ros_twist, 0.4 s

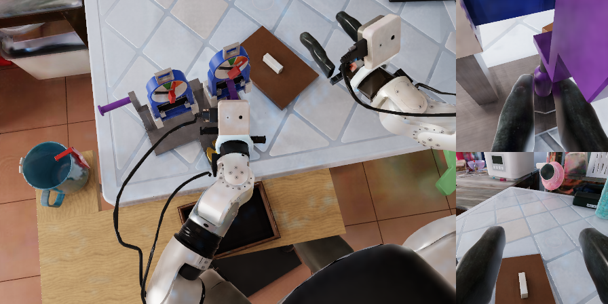R 326 -251 202, 99 0 -11, 0 -100 -1, 57. L 348 -92 63, 79 -46 -40, -51 -86 -3, 14. Camera 141 43 680, 21 -13 -97, -54 -84 0

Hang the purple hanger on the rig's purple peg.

right_twist: {linear: {x: 0.000, y: 0.000, z: 0.000}, angular: {x: 0.00, y: 0.00, z: 0.00}}
right_gripper: {position: 0.058}
left_twist: {linear: {x: -0.009, y: 0.001, z: 0.035}, angular: {x: 0.04, y: 0.09, z: 0.06}}
left_gripper: {position: 0.000}
